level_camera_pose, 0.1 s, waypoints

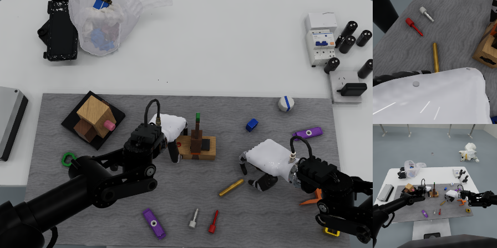R 149 908 210, -56 77 -31, -47 0 88, 16, tips -55 117 183, -63 160 203, -63 120 151, -83 124 141, -103 129 132. L -9 913 293, 46 85 -24, 18 17 97, 52, tips 35 104 188, 38 190 198, 43 127 147, 64 131 139, 85 135 132. Camera 977, 0 93 36, 100 0 0
R537727302444577469453500588016t500500500i500500500m500500500r500500500l500500500 L498728323546585476518517597052t500500500i500500500m500500500r500500500l500500500

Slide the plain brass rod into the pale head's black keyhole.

R536729302444577470453500588020t500501500i500499500 L498728323546586477518517597005
